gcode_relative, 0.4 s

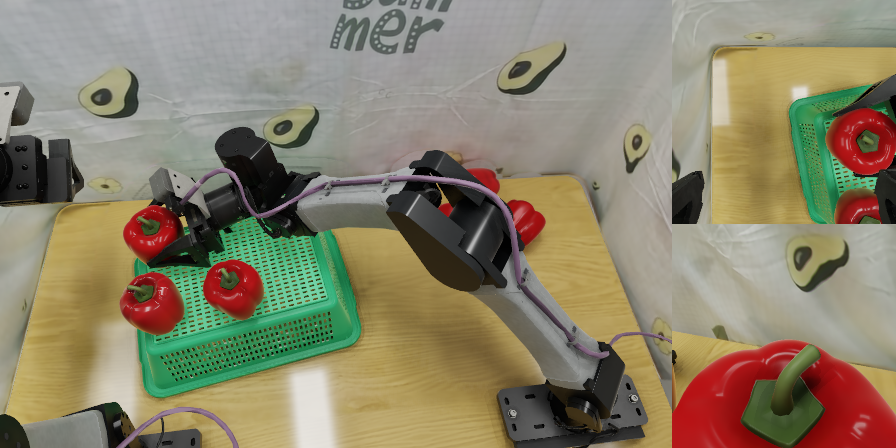R 277 258 150, -28 95 -15, 96 28 -4, 73. L 276 345 299, 45 -4 -89, -4 -100 2, 89. Camera -103 38 773, 51 -6 -86, -12 -99 0

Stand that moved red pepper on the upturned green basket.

T1 G91 G1 X-0.6 Y0.4 Z0.2 A0.2 B-0.1 C0.1 S89.6
T2 G91 G1 X0.0 Y0.0 Z0.0 A0.0 B0.0 C0.0 S89.5
